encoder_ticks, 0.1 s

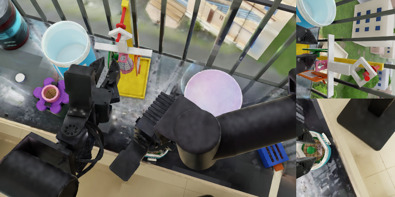R joints -59 -26 98 -114 29 52 78, 307 -12 33, 0 0 -100, 78 63 0, 28. L joints -1 20 -19 -131 31 57 17, 488 63 170, 80 -33 -50, -37 -93 2, 21. Camera 174 34 891, 28 -6 -96, -21 -98 0
1373,1749,3158,750,2380,2644,2936,28,2031,2274,1829,552,2396,2699,2244,21

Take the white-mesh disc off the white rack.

1373,1749,3158,750,2380,2644,2936,28,2024,2272,1823,565,2393,2695,2241,19
